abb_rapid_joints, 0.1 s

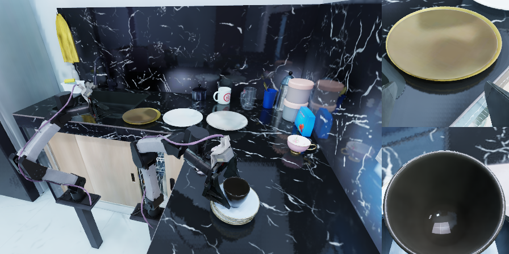R joints -115 85 109 -38 0 0, -182 -611 71, -42 -88 -23, -90 43 1, 87. L joints -11 53 83 -29 34 0, 236 88 98, 71 -71 2, -71 -71 -1, 82. Camera -626 -579 549, 85 20 -49, 23 -97 0
T_ROB_R: MoveAbsJ [-115.3,84.7,109.1,-37.9,0.1,-0.4], vmax, fine, tool0;
T_ROB_R: g_MoveTo 86.8;
T_ROB_L: MoveAbsJ [-10.6,53.2,83.1,-28.8,34.0,-0.3], vmax, fine, tool0;
T_ROB_L: g_MoveTo 82.3;

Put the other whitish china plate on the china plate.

T_ROB_R: MoveAbsJ [-115.4,78.8,106.4,-40.4,-1.0,-0.3], vmax, fine, tool0;
T_ROB_R: g_MoveTo 87.0;
T_ROB_L: MoveAbsJ [-11.3,52.8,81.9,-27.9,33.3,-0.7], vmax, fine, tool0;
T_ROB_L: g_MoveTo 82.4;
